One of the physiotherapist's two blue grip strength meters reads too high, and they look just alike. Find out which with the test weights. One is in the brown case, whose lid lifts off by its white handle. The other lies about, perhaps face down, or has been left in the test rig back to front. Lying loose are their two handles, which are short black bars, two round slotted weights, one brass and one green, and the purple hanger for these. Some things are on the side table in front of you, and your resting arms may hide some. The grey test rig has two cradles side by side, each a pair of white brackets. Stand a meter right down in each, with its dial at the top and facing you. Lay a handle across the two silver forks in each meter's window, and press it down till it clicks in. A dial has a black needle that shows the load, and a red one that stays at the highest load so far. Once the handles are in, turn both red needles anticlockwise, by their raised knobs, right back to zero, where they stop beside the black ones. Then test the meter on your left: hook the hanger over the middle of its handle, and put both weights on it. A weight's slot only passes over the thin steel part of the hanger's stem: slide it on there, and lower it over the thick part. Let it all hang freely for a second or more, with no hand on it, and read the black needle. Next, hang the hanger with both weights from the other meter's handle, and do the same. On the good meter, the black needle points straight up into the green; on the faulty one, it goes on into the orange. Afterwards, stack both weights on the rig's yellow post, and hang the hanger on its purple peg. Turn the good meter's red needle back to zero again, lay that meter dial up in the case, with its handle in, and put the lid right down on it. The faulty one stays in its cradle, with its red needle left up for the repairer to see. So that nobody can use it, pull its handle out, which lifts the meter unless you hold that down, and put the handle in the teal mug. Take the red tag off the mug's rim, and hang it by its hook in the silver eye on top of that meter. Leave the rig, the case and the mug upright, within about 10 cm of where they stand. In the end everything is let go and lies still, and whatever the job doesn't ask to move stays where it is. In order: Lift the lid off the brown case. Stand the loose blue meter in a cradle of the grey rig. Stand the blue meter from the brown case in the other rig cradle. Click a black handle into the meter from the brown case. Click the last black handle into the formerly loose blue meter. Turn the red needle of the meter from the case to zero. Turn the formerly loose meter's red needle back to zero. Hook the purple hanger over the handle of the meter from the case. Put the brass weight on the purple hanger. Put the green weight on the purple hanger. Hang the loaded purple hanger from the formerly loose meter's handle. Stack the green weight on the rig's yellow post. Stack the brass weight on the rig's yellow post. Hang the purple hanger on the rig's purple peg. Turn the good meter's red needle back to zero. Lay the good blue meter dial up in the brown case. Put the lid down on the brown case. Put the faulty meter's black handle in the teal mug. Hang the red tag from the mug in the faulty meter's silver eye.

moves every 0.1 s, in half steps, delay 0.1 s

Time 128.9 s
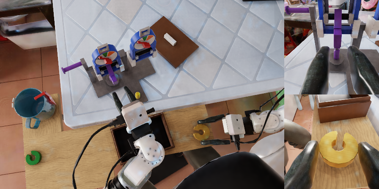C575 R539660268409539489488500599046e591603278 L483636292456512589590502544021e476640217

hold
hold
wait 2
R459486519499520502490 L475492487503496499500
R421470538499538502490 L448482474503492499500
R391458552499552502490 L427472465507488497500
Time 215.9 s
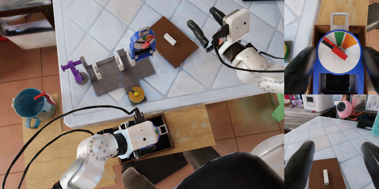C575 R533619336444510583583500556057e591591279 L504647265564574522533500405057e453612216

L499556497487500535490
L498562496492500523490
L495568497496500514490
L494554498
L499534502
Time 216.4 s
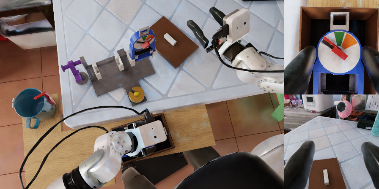C575 R533619336444510583583500556057e591591279 L504660264551584516533498406057e455615223

L501516503
L502510501
L504504500502502501514
L504502500500502500507
L503502499500502500505
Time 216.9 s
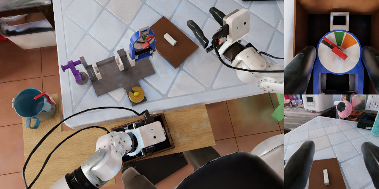C575 R533619336444510583583500556057e591591279 L504663265550585517533499406061e456617223

hold
hold
hold
hold
hold
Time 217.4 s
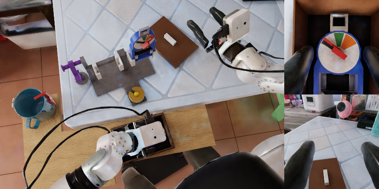C575 R533619336444510583583500556057e591591279 L504663265550585516532499405063e456617223

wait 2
R493538500488494490476 L490482496
R486576503476490482476 L481466493
R482610505464486475486 L477448492
R485622505459486471500 L483440494
R489624502460486470500 L493458496
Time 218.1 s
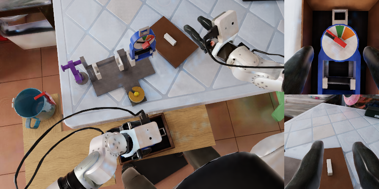C575 R530630336440525576579501562034e590596281 L500658264549585517532500405063e454613221

R489622502460486470500 L498480496
R487622501460486470500 L501494498
R490624501460486470500
R499586497473490478500
R509546496488496485500
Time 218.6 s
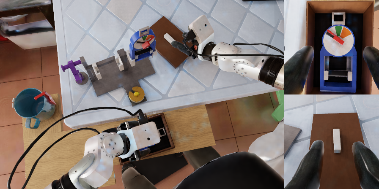C575 R525654337440555558572505569034e584605285 L500654263550585517532500405063e453611220

R507512497497498493500
hold
hold
hold
hold
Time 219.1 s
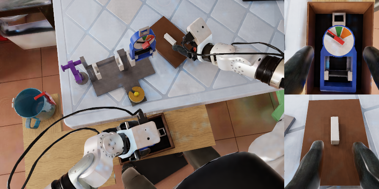C575 R526657337442560556572504570034e582606286 L500654263550585517532500405063e453611220

hold
hold
R488504507502498501500
R476508515504498500500
R473518523
R477526525
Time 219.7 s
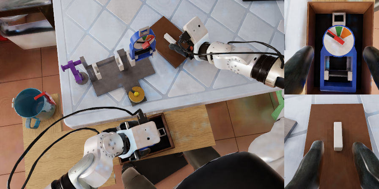C575 R523658339441558556570504571034e580608287 L500654263550585517532500405063e453611220

R486524522
R492520516
R496512510
R495508504
R499502502500500500465
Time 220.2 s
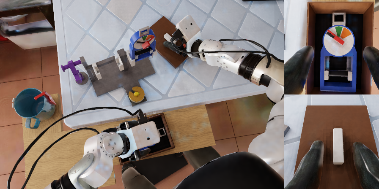C575 R520661342442558556571503571034e575612289 L500654263550585517532500405063e453611220

R497500501500500500465
R497500501500500500479
R498500499500500500489
R498500499500500500489
R498500499500500500489
R498482499
R498464499
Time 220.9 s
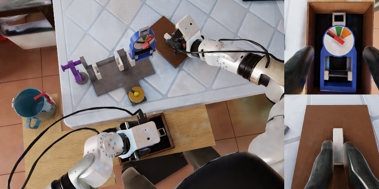C575 R520662342442559556571502571012e574611289 L500654263550585517532500405063e453611220

R498450499
R493444500
R495458504
R494476501
R498488503
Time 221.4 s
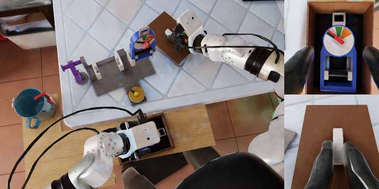C575 R520655342442560555570502571012e577607290 L500654263550585517532500405063e453611220

R498488506
R500490507
R501490506
R501492506
R498494503
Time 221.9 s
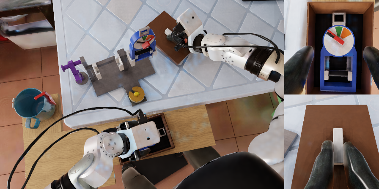C575 R520654342442559556570502571012e577606290 L500654263550585517532500405063e453610219

hold
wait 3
R491482454500478500490 L463482502515476495500
R484466407500456500490 L424462504530450490500
R477456372500442500490 L399444509542434486500
R464454356498436503490 L408426522552438486500
